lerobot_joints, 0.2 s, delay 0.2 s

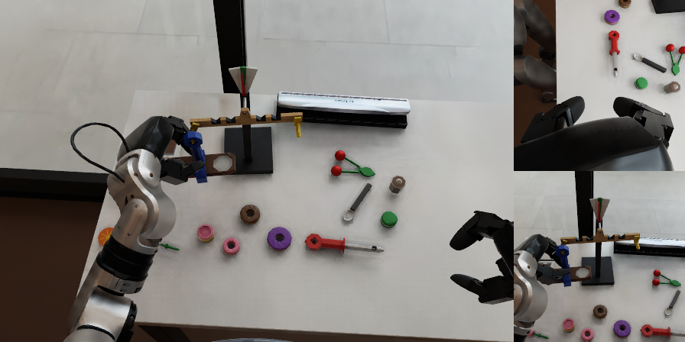R joints 39 -62 -30 -31 9 22 11, 199 -272 125, 15 56 -81, 99 -15 9, 34, tips -14 57 126, -15 100 124, -48 37 56. L joints -36 19 -16 -8 48 59 -37, 366 98 119, 12 -75 -65, 98 18 -2, 14, tips 20 74 120, 23 95 125, 51 42 48. Camera 0 -6 709, 50 1 -86, 1 -100 -1
{"right_j1.pos": 39.3, "right_j2.pos": -62.1, "right_j3.pos": -30.2, "right_j4.pos": -31.2, "right_j5.pos": 9.4, "right_j6.pos": 21.7, "right_j7.pos": 10.6, "right_grip.pos": 36, "right_thumb_x.pos": -13.6, "right_thumb_y.pos": 57.4, "right_thumb_z.pos": 126.0, "right_index_x.pos": -14.8, "right_index_y.pos": 100.0, "right_index_z.pos": 123.8, "right_middle_x.pos": -48.0, "right_middle_y.pos": 36.6, "right_middle_z.pos": 56.1, "left_j1.pos": -36.4, "left_j2.pos": 19.4, "left_j3.pos": -16.0, "left_j4.pos": -7.6, "left_j5.pos": 47.7, "left_j6.pos": 59.4, "left_j7.pos": -36.8, "left_grip.pos": 15, "left_thumb_x.pos": 20.3, "left_thumb_y.pos": 74.2, "left_thumb_z.pos": 120.2, "left_index_x.pos": 23.3, "left_index_y.pos": 94.6, "left_index_z.pos": 124.5, "left_middle_x.pos": 50.8, "left_middle_y.pos": 42.4, "left_middle_z.pos": 47.6}

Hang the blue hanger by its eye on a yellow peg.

{"right_j1.pos": 39.3, "right_j2.pos": -62.1, "right_j3.pos": -30.3, "right_j4.pos": -31.2, "right_j5.pos": 9.4, "right_j6.pos": 21.7, "right_j7.pos": 10.6, "right_grip.pos": 32, "right_thumb_x.pos": -13.7, "right_thumb_y.pos": 56.9, "right_thumb_z.pos": 126.1, "right_index_x.pos": -14.9, "right_index_y.pos": 100.1, "right_index_z.pos": 123.8, "right_middle_x.pos": -48.0, "right_middle_y.pos": 36.6, "right_middle_z.pos": 56.1, "left_j1.pos": -38.7, "left_j2.pos": 18.8, "left_j3.pos": -14.9, "left_j4.pos": -2.9, "left_j5.pos": 46.1, "left_j6.pos": 56.7, "left_j7.pos": -35.2, "left_grip.pos": 0, "left_thumb_x.pos": 20.2, "left_thumb_y.pos": 74.6, "left_thumb_z.pos": 120.0, "left_index_x.pos": 23.5, "left_index_y.pos": 95.3, "left_index_z.pos": 124.8, "left_middle_x.pos": 50.8, "left_middle_y.pos": 42.4, "left_middle_z.pos": 47.5}
